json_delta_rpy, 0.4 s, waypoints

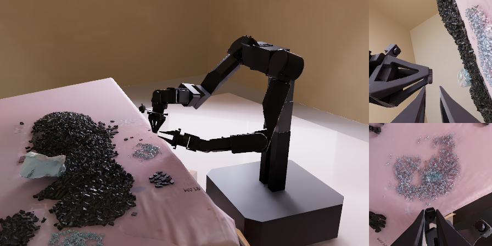R 558 -44 101, 23 15 -96, -70 -66 -27, 16. L 538 -18 86, 87 -42 25, 40 31 -86, 19. Camera 1043 1681 791, -33 -88 -34, -94 35 0

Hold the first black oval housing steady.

{"right": {"position": {"x": 0.1, "y": -0.1, "z": 0.0}, "grip": 0.00}, "left": {"position": {"x": 7.9, "y": -11.6, "z": 1.1}, "rotation": {"roll": -0.1, "pitch": -0.1, "yaw": 0.0}, "grip": 0.14}}
